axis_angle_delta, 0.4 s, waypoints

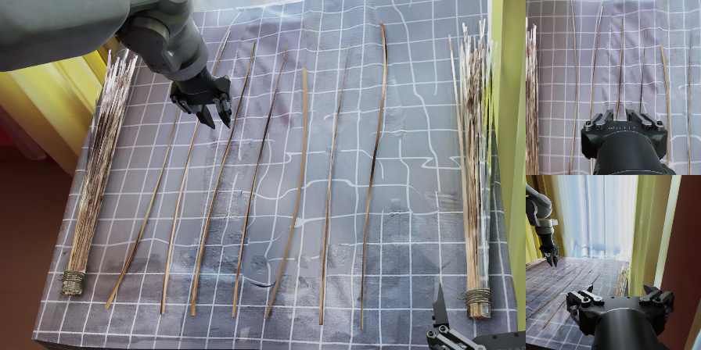R 300 -218 177, 96 15 -25, 16 -99 2, 102. L 610 185 67, 12 4 -99, 2 -100 -4, 25. Camera -8 -197 869, 52 30 -80, 14 -96 -26

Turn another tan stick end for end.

left position: -4.2 -9.1 2.8; rotation: -0.45 0.82 -0.37 3.7; gripper: 2.6
